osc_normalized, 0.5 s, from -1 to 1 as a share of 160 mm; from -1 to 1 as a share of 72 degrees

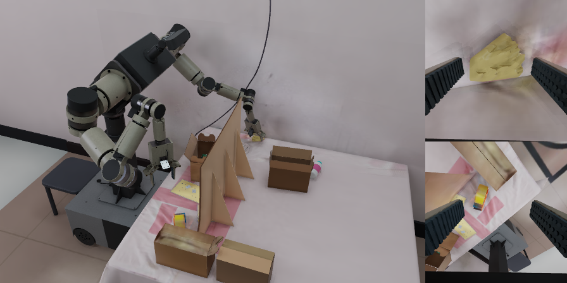R 329 -438 382, -1 -1 -100, -69 -72 2, 76. L 479 516 16, 12 39 -91, -95 30 0, 76. Camera 886 -1413 1325, -28 78 -56, 94 34 0

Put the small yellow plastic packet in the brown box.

[0.000, 0.000, 0.000, 0.000, 0.000, 0.000, -1.00, 0.008, 0.013, -0.034, 0.000, 0.000, 0.000, -0.75]
